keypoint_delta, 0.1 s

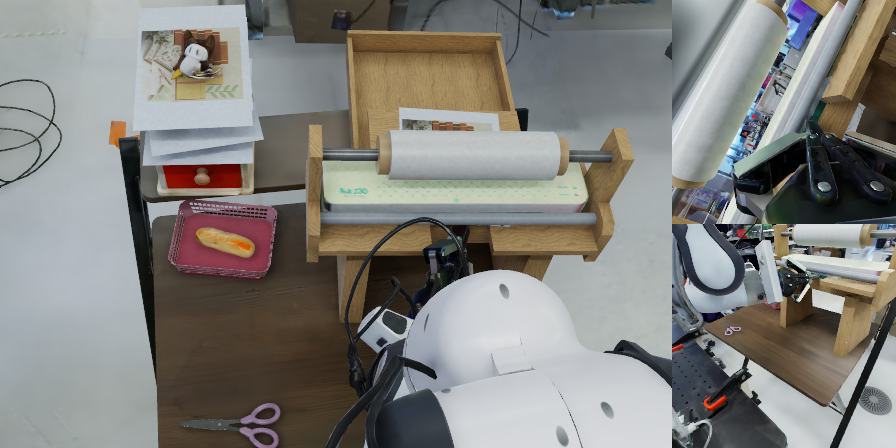R 222 869 548, 31 0 95, 47 87 -16, 0. Camera 1093, 5 84 54, 100 -6 0

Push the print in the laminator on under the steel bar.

R500500496501500500501500500
